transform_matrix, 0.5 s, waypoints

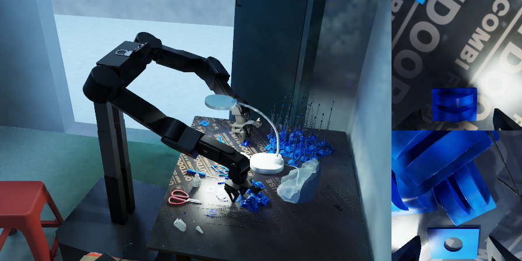R 607 -222 12, 1 0 -100, -39 -92 0, 57. L 537 166 34, 25 -8 -96, -28 -96 1, 60. Camera 880 -1461 1204, -29 77 -56, 94 35 0
right matrix: 0.919 -0.393 0.011 0.607 -0.393 -0.919 -0.005 -0.222 0.012 0.000 -1.000 0.012; gripper: 0.057
left matrix: 0.926 -0.279 0.254 0.537 -0.266 -0.960 -0.085 0.166 0.268 0.011 -0.963 0.034; gripper: 0.060

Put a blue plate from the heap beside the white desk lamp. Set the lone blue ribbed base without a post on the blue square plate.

left matrix: 0.929 -0.275 0.247 0.537 -0.262 -0.961 -0.084 0.169 0.260 0.013 -0.966 0.021; gripper: 0.061
